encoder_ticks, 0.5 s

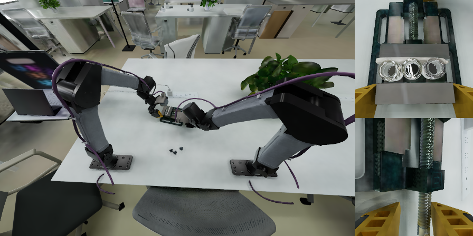R joints 57 105 48 5 24 -40, 280 -44 26, 65 25 -72, 76 -12 64, 32. L joints -21 116 74 -41 40 80, 319 119 38, -14 -63 -77, -98 22 0, 80. Camera -79 2 554, 55 4 -83, 4 -100 -2
2693,3242,2594,2102,2318,1592,32,1815,3366,2885,1580,2499,2955,80

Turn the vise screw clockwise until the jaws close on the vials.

2751,3279,2517,2364,2535,1520,4,1815,3366,2885,1580,2499,2955,70
